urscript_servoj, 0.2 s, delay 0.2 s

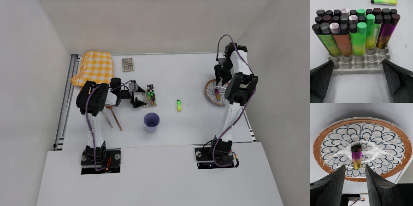R joints -14 135 127 -80 -2 -12, 420 -407 74, 2 3 -100, -2 -100 -3, 33. L joints -12 122 48 45 70 28, 361 74 27, 10 -98 -17, -99 -10 0, 90. Camera -153 38 917, 47 -3 -88, -4 -100 2
servoj([-0.2378, 2.3605, 2.2087, -1.3878, -0.0307, -0.2126]) # right
rq_move(166) # right
servoj([-0.2079, 2.1277, 0.8450, 0.7837, 1.2289, 0.4842]) # left
rq_move(16) # left

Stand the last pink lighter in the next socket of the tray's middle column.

servoj([-0.2551, 2.3753, 2.1063, -1.2824, -0.0810, -0.2210]) # right
rq_move(160) # right
servoj([-0.2129, 2.1326, 0.8398, 0.7457, 1.1993, 0.5024]) # left
rq_move(17) # left
